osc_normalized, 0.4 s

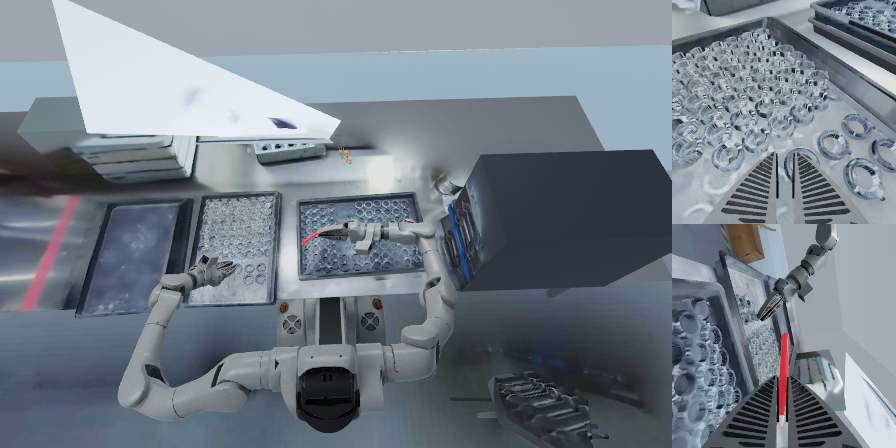R 537 15 164, 14 97 -20, 20 17 96, 9. L 477 397 25, 54 -37 -75, -56 -83 0, 18. Camera -119 -18 1401, 49 -2 -87, -5 -100 0

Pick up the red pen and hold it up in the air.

[0.003, -0.001, -0.003, 0.000, 0.000, 0.000, 1.00, 0.002, -0.001, 0.068, 0.000, 0.003, -0.001, 0.69]
